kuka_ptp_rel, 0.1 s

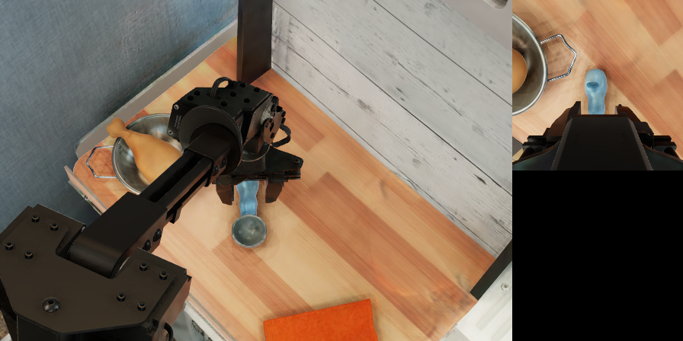R joints 23 23 12 0 54 -26, 322 145 41, 0 0 -100, 76 -65 0, 31. Camera 97 -115 774, 30 33 -90, 74 -67 0

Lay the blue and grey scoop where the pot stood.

PTP_REL {A1 -0.05, A2 0.82, A3 0.27, A4 0.01, A5 -1.46, A6 -0.03}
GRIP(31.2)
